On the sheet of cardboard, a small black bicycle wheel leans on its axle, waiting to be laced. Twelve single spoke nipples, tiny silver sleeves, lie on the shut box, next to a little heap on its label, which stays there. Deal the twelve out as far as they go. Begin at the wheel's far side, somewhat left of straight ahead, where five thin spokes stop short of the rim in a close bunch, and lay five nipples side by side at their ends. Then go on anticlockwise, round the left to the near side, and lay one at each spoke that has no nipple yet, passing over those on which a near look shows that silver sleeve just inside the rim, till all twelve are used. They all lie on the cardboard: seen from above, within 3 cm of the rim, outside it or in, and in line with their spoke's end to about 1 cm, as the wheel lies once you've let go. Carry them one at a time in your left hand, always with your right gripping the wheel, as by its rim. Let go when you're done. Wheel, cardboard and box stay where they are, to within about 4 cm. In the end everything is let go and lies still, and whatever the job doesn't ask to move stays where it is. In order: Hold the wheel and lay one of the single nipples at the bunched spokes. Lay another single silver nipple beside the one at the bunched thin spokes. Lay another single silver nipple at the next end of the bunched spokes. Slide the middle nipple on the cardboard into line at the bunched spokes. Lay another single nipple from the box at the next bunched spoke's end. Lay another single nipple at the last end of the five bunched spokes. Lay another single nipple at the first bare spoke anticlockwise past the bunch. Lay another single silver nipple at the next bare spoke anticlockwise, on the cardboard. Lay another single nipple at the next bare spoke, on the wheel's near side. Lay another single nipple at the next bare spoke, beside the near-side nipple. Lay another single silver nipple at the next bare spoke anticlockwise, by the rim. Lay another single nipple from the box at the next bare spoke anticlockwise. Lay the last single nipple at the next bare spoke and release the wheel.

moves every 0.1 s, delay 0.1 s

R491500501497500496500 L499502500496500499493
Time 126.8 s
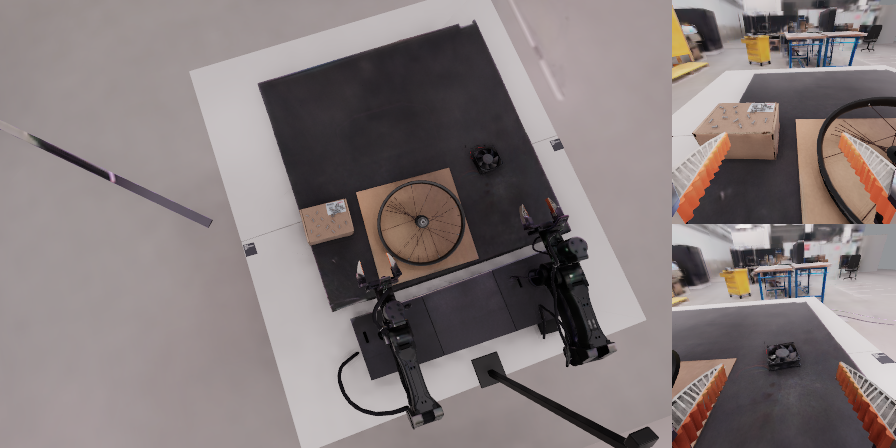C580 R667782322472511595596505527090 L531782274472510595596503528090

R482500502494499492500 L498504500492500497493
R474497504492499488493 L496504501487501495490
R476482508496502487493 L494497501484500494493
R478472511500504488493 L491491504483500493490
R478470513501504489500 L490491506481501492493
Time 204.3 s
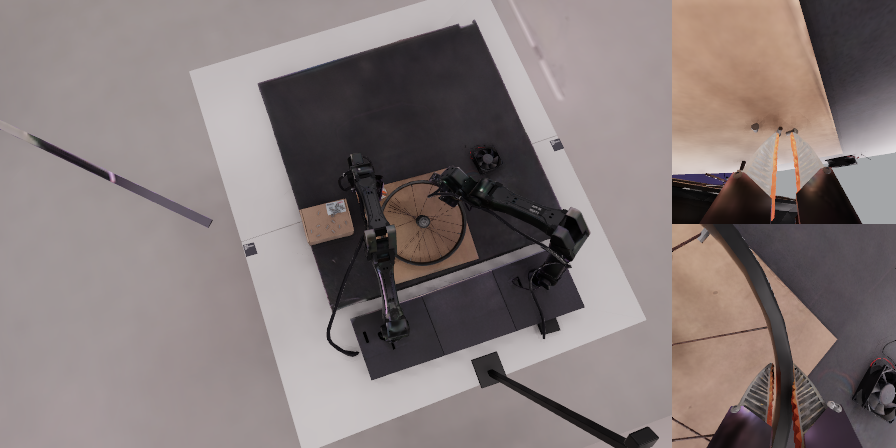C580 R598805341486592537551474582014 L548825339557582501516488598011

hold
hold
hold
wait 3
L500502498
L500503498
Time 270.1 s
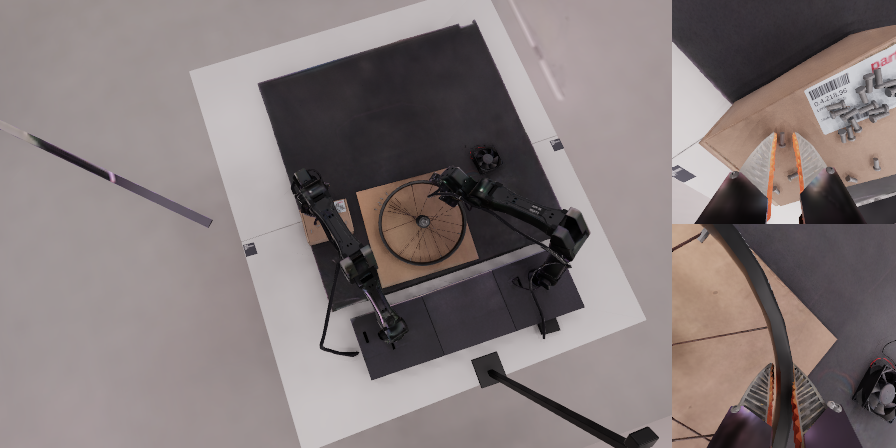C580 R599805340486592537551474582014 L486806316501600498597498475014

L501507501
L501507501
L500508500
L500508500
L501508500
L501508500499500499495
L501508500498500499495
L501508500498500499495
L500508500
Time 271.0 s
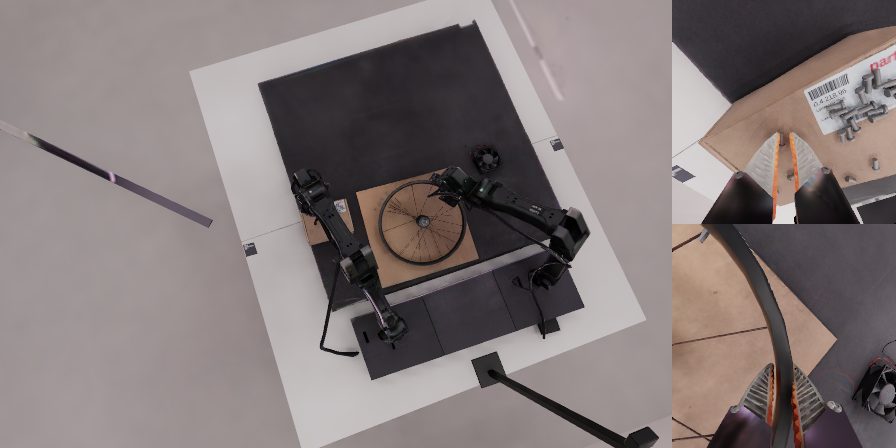C580 R599805340486592537551474582014 L486806316502600499597498475008

L499508500
L499508500
L499508500
L500508500
L499494502502500501500
L498480503505500503500
L505465502507508503495
L514451500509516503495
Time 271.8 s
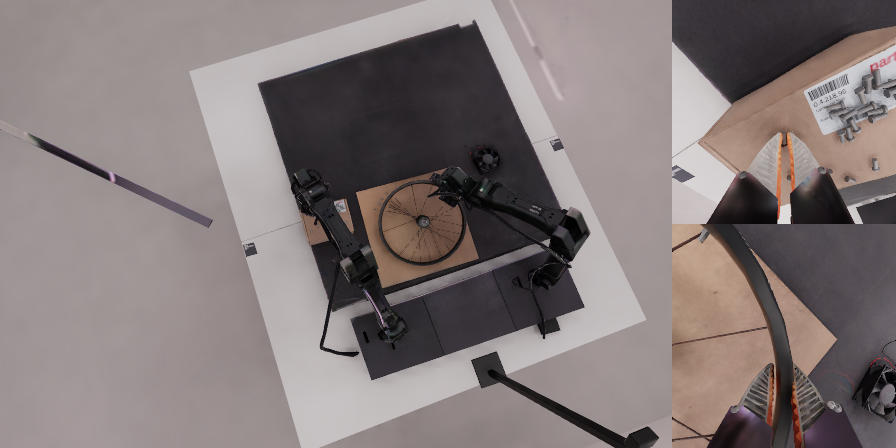C580 R599805340486592537551474582014 L486806316502600499597498475005

L525444499511524502500
L534436497513529501500
L543437503516531500500
L548443507519531499506
L538454508517524499500
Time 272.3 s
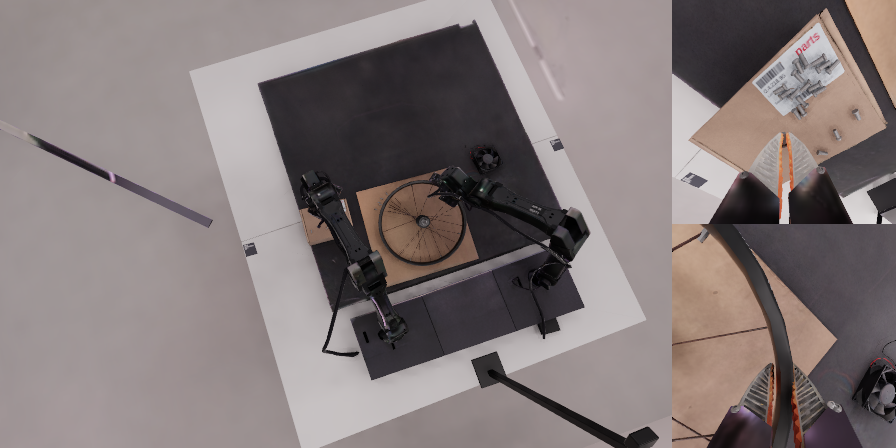C580 R599805340486592537551474582014 L495799313504600501588497454004

L538463509517523499500
L540467511519522499500
L537468509517520499500
L540467513521521499500
L541469516523522498500
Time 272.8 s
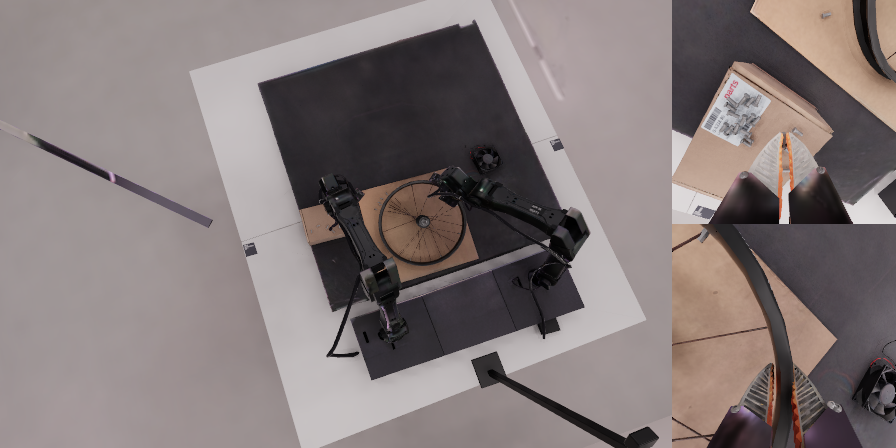C580 R599805340486592537551474582014 L510798313511599507575497434004

L536472512521520498500
L537476515523521499500
L537481515524522499500
L531480513522519499500
L529482513523522500500
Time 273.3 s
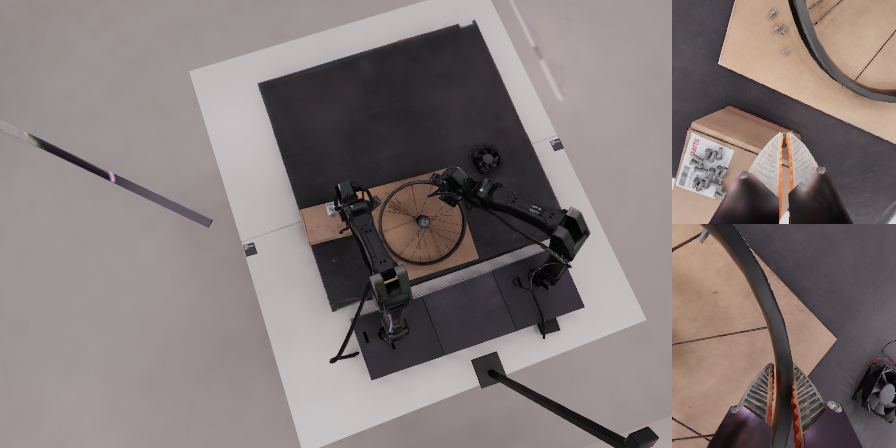C580 R599805340486592537551474582014 L524803312518597515560501420004

L528486512524524501500
L523483509521521501500
L520483508519521502500
L515481507519521503500
L514483503517521503500
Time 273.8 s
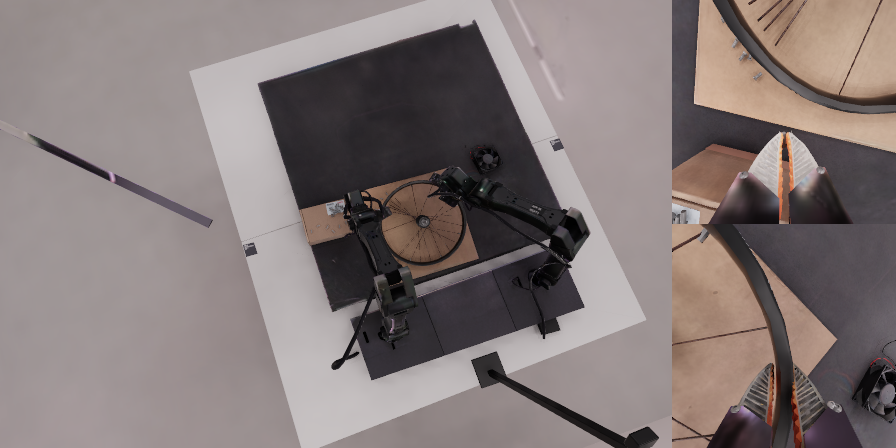C580 R599805340486592537551474582014 L532811310523595521543509410004

L512479504515518503500
L510476506513514502500
L508475505511511501500
L508475503510509500500
L508475503509508500500
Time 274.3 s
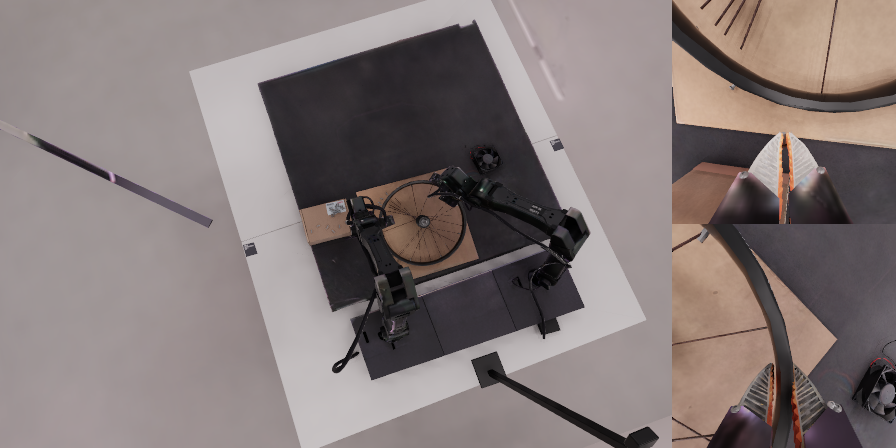C580 R599805340486592537551474582014 L534815306524595520531512406004

L508475503509507500500
L507475504509506500500
L507475503508506500500
L507475504508506500500
L506473506509506500500
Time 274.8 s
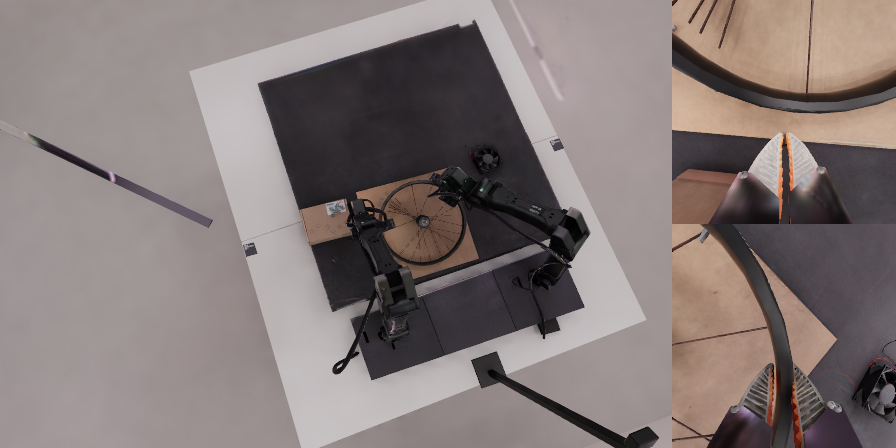C580 R599805340486592537551474582014 L535817303525595517528510405004

L506473507509506500500
L506472508509505500500
L506471508509505500500
L506471508509505500500
L505471508509505500500
